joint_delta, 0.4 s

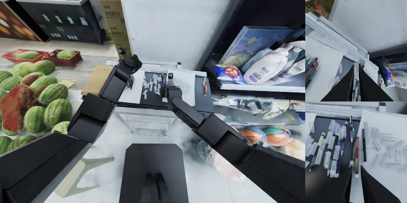R joints -22 11 49 -89 -19 -46 56, 585 -75 22, 65 2 -76, 3 -100 0, 20. L joints 32 -11 -26 81 66 34 -32, 719 108 130, 79 -36 -50, 11 -72 69, 10. Torso joints 27. Base. Camera 219 26 531, 48 0 -88, 1 -100 1

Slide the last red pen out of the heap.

R502500500506495502494492 L500500500500500500500495 B500500500
